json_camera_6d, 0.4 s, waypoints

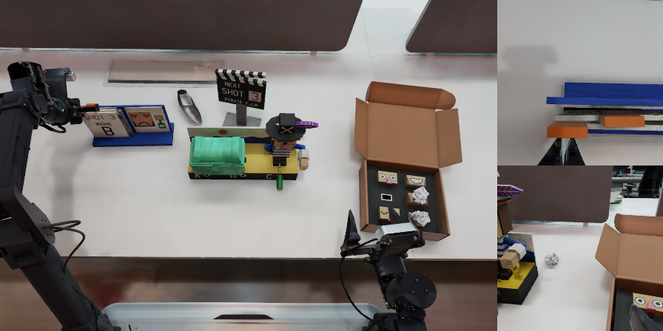R 267 106 744, -12 -86 50, 99 -9 9, 88. L -441 -134 877, -3 -11 99, 100 -8 2, 0. Camera 876, 1 -46 -89
{"right": {"position": [0.267, 0.106, 0.744], "rotation": [0.031, -0.504, -0.863, 0.992, -0.091, 0.089], "gripper": 0.088}, "left": {"position": [-0.441, -0.134, 0.877], "rotation": [-0.074, -0.991, -0.115, 0.997, -0.077, 0.016], "gripper": 0.000}}

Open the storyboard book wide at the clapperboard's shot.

{"right": {"position": [0.267, 0.106, 0.744], "rotation": [0.031, -0.504, -0.863, 0.992, -0.091, 0.089], "gripper": 0.088}, "left": {"position": [-0.440, -0.138, 0.859], "rotation": [-0.061, -0.992, -0.114, 0.998, -0.062, 0.009], "gripper": 0.000}}
